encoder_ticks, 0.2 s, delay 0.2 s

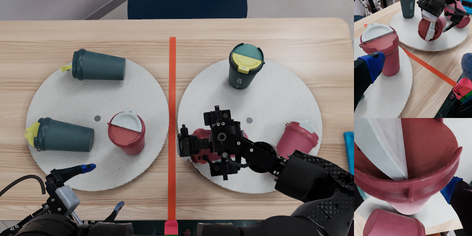R joints 39 38 -72 97 24 36 -69, 259 -109 90, 20 -1 -98, 97 12 20, 76. L joints 62 -30 -20 116 -3 -43 -31, 137 130 217, 62 -74 -25, -76 -64 0, 91. Camera 16 -22 964, 34 2 -94, 2 -100 -1
2486,2486,1229,3151,2319,2454,1262,76,2752,1705,1818,3366,2010,1564,1699,91

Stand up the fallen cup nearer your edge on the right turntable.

2488,2494,1239,3162,2321,2449,1267,58,2752,1705,1818,3366,2010,1564,1699,91
